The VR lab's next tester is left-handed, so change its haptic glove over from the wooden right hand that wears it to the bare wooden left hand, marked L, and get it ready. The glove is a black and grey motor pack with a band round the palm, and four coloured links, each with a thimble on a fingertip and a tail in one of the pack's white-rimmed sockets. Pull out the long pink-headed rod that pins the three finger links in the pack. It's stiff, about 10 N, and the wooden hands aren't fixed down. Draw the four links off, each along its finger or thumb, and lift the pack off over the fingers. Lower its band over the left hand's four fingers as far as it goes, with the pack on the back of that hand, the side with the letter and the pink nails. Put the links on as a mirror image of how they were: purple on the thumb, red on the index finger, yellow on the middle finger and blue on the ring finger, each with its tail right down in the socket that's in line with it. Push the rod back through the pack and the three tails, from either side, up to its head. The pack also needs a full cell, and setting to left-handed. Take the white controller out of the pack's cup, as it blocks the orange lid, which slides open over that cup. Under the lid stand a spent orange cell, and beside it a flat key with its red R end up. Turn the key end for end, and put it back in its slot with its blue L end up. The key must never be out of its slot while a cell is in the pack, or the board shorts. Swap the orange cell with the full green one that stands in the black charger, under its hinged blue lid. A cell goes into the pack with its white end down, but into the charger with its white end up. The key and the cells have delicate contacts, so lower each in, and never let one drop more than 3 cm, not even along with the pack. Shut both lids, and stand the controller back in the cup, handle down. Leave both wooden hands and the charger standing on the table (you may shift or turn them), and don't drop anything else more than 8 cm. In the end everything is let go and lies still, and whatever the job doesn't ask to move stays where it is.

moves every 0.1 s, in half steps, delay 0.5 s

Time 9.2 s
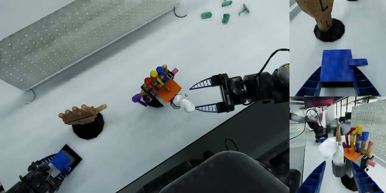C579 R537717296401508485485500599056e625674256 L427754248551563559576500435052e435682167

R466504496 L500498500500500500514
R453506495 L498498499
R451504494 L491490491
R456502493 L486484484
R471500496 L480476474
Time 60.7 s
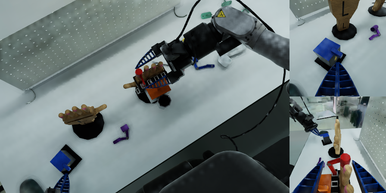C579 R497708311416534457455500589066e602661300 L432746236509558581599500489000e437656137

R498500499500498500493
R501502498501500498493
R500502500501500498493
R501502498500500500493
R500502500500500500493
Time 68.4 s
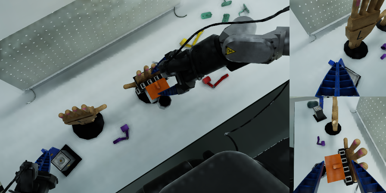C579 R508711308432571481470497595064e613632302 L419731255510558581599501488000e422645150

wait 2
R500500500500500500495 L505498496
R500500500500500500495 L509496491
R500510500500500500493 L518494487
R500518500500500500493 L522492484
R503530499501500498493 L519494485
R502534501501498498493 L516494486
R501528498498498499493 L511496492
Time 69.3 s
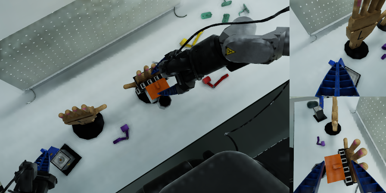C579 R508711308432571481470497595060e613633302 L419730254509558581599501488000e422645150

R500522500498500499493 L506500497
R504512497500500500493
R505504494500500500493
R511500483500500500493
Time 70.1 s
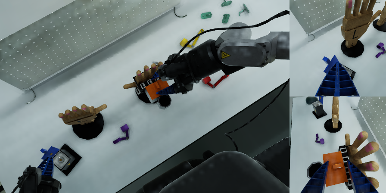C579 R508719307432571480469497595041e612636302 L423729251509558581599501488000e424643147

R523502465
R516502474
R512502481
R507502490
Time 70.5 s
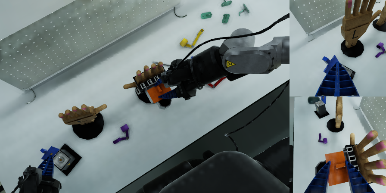C579 R511719301432571481469496595033e614634300 L423729251509558581599501488000e424643147

R505502494
R504502497
R504502497
R505502498
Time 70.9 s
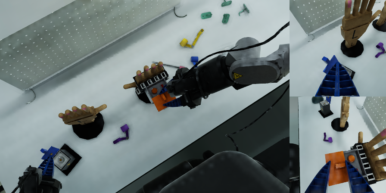C579 R514719296432571481469496595033e617631299 L423729251510558581599501488000e424643147

R505502498
R504502497
R503500499
hold
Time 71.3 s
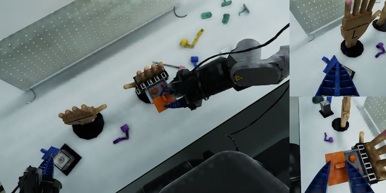C579 R514719296432571481469496595033e617631299 L423729251510558581599501488000e424643147

R503500499
R503500499
R503500499
hold
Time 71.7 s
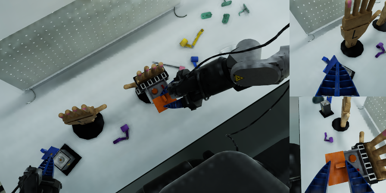C579 R514719296432571481469496595033e617631299 L423729251510558581599501488000e424643147

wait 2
R500496500500500500495
R499490502500500500495
R494476508498504495493
R488462514499506488493
R478460525505514473495
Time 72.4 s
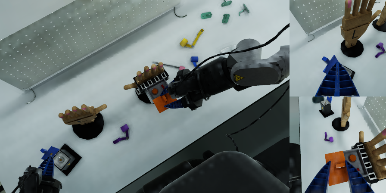C579 R515719295433571481469496595033e617631299 L423729251510558581599501488000e424643147

R471464534510524460500
R462484534513532455500
R456500536515538454500e380540561
R463512523513530466500e395540544
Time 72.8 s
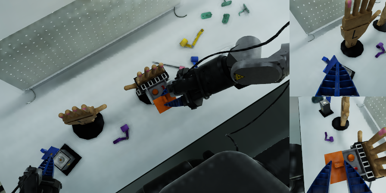C579 R515716296436575481472500596025e614629300 L423729251510558581599501488000e424643147

R468512510508518484500
R488512505504510493500
R493502501
R496498503
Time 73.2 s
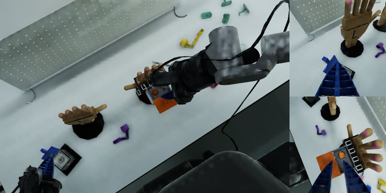C579 R512715303462593499496500600023e603630307 L423729251510558581599501488000e424643147

R496498500
R496500500
R496500500
R496500500
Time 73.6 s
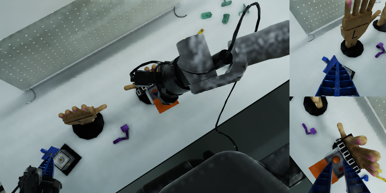C579 R508716305469595505504496600023e592635312 L423729251510558581599501488000e424643147

R496498500
R496498500
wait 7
R500506500
R501512498497498501500
R505524494
R508532493
R506532492
R505528494
R505520496
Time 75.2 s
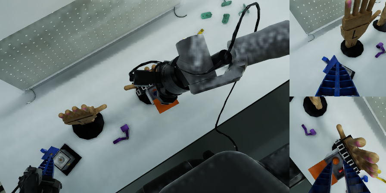C579 R507717305468595505503496600023e592635312 L423729251510558581599501488000e424643147

R506514497
R504508497
R504506497
R504506497
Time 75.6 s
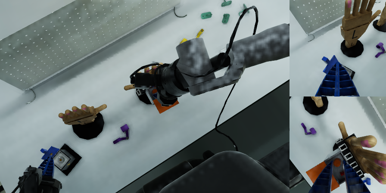C579 R508722304468595504503496600023e592637311 L423729251510558581599501488000e424643147

R505504498
R505504498
R505504498
R505504498
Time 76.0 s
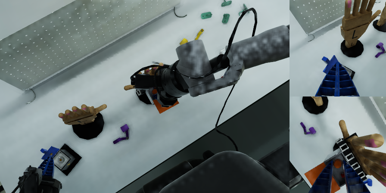C579 R508723304468595504503497600023e592638311 L423729251510558581599501488000e424643147

R505504498
R505504498
R504504497
R503502499
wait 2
R503502499500498500492
R503502499500498500492
R501500498498500499487
R500500500500500500488
R500500500500500500493
R500500500500500500493
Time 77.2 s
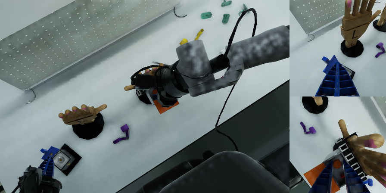C579 R508724304468595504502497600020e592639311 L423729251510558581599501488000e424643147

R500500500500500500492
hold
hold
hold
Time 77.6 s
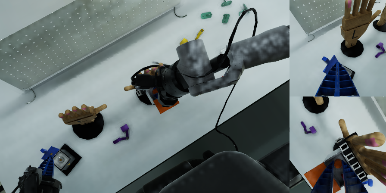C579 R508724304468595503502497600017e592639311 L423729251510558581599501488000e424643147

R500494500 L500500500500500500521
R500488500 L500500500500500500521
R500474500 L500500500500500500514
R497460501
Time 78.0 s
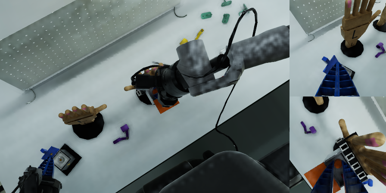C579 R508724304468595503502497600017e592638311 L423729251510558581599501488000e424643147

R495450502 L516492504496510498500
R494446503 L530482507494518495500
R494444503 L560462516491536491500
R494444503 L583452519487550486500
R499446506504496502490 L594440527489558487500
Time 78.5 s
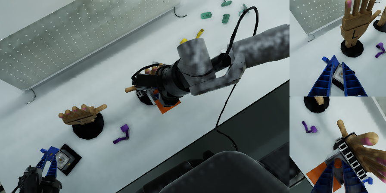C579 R509720303469595503503498600017e593636311 L423729251510558581599501488019e423641148

R504446509504494502490 L599436534488560489500
R527456521503488499490 L595438552490550497500
R547466531505480496490 L591442568495536504500
R570494535502476496490 L595448577501524507500
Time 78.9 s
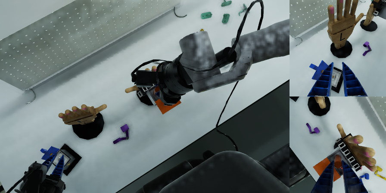C579 R509710303469595502503498600017e594631311 L436723253532562572594490466019e418634157

R584518529496470498490 L594452583503516511500e486522578
R593550517493470501490 L593452585502514513500
R590568505492472503490 L593450585502514513500
R589586490491472500490 L594458583501516514500
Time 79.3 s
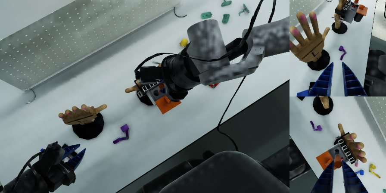C579 R515702305471596500492497600017e600625309 L456712261557565551577481439019e412631171

R582590487495468502490 L593468581500516518500
R574596480497466501490 L591492577495516527500e542518651
R570598478501468498490 L591512573489516535500e566518662
R554594479503472499490e513546493 L598532567486516540500
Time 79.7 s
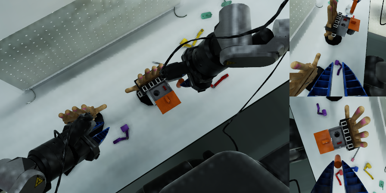C579 R532711308471595489467501594017e611622302 L474704278556570545573486433019e411635190

R542586481502478501490e508550493 L597546565483518545500
R520570488501488503490 L588550556483518545500
R510558494500494500490 L580544554485514542500
R499542497 L555532538489508530500e627502567
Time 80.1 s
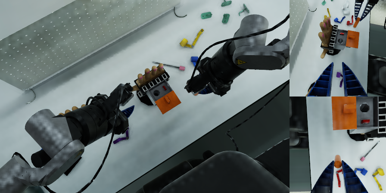C579 R548730305475595481444501583017e617626299 L493703293546582535567494426019e420637219

R497520501 L525514518495504513500e560504527
R496504503 L501502507
R496498503 L495498504
R496498503 L498498504
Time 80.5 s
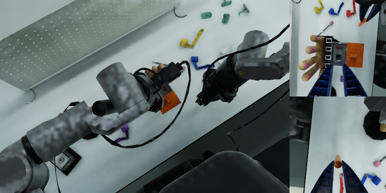C579 R554745302477595479435500576017e617633298 L511713305521596520558504419019e443637246

R495498502 L498498504
R496498503
R496498503
R495498504
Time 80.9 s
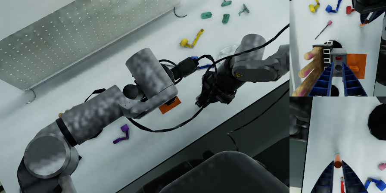C579 R554748302477595479434501575017e617636298 L514715307516597517556505417019e455637253

R495498504
R495498504
R496498503
R496498503
R496498503
R496498503
R496498503
R496500503
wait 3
R497488501
R496476503
R499476502
R501482503
R502504501502500501490
R501520503
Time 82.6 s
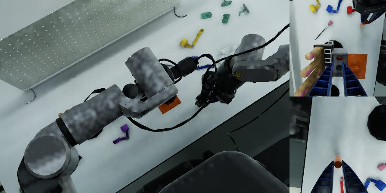C579 R554747302477595479434500575017e617636298 L514715307516597517556505417019e455637253

R503528495
R503528495
R502520496
R502512496
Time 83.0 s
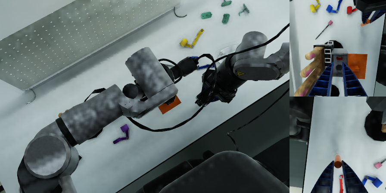C579 R553744303476595481434499575017e617635298 L514715307516597517556505417019e455637253

R501506498
R504504497
R504502497
R504502497
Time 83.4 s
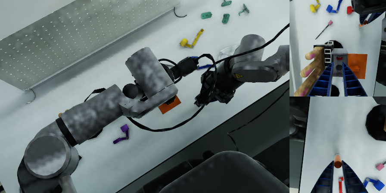C579 R553749303476595480434499575017e617637298 L514715307516597517556505417019e455637253

hold
hold
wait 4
R500500500500500500515 L501506498501498498500
R500500500500500500515 L503512499502498496500
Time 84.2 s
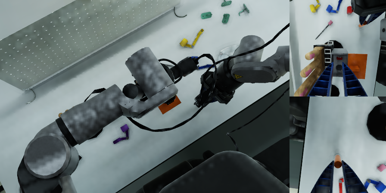C579 R554749302476595480434499575017e616638299 L514715307516597517556505417019e455637253

R500498500500500500511 L503524499504498493500
R500496500 L503532499506496492500
R500482500 L500534496503498495500
R500470500 L501530494502500496500
R498460504 L501520498
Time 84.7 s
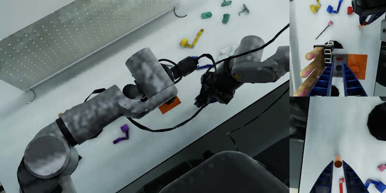C579 R554749302476595480434499575030e617637298 L515716307517597518557505418019e455638252

R496454503 L501514498
R496462503 L499508497
R498472504 L499506497
R499486502 L499506497
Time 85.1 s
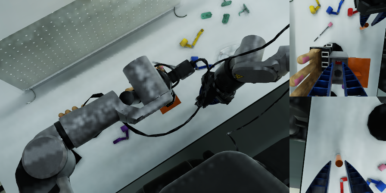C579 R554747302476595480434500575031e617635298 L515721307520596522558506419019e453641251

R498494504 L499506497
L499506497
L499506497
L499506497
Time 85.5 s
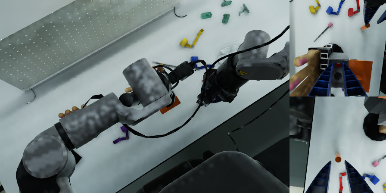C579 R554740302476595480434500576031e618631298 L515722307521595522558506419019e452642251

L499506497
L499506497
L499506497
L499506497
L499506497498498499492
L499506497498498499492
L499506497498500499488
L499504497498500499489
L499504497498498499489
L499506497498498499494
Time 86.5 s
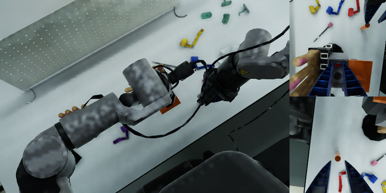C579 R554739302476595480434499575031e618630297 L515722307521595522558506419016e452642251

L499506497500500500494
L499506497500500500493
L500504496
L500504496
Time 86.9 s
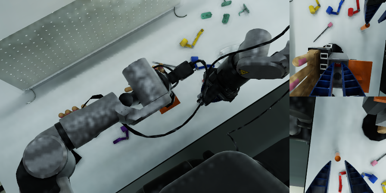C579 R554739302476595480434499575031e618630297 L515722307521595522558506419015e452642251

L499504497
L499504497
L499504497
L499504497
